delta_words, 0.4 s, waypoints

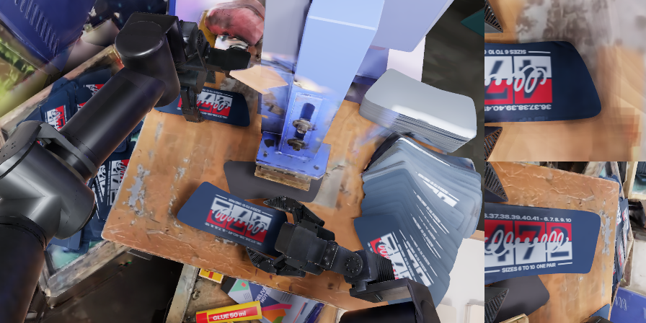R 29 783 130, -63 67 39, 38 -17 91, 89. L -86 838 428, 13 99 -1, -24 2 -97, 93. Camera 841, 0 95 32, 100 0 0

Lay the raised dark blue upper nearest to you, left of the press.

R left 1 down 1 near 1 tipaway 0 close 3 L left 5 up 52 near 67 tipnear 5 cw 6 tipright 12 open 7
